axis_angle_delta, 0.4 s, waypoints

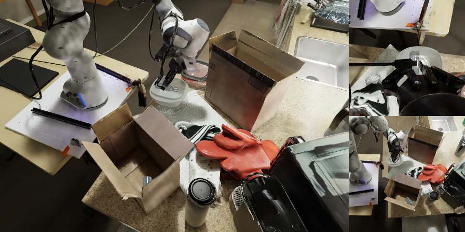R 293 170 107, -43 -21 -88, -14 98 -16, 32. Camera 652 -551 845, -25 59 -77, 92 39 0

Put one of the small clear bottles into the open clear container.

position: 0.8 0.1 -4.9; rotation: -0.33 -0.60 0.73 1.0; gripper: 0.0
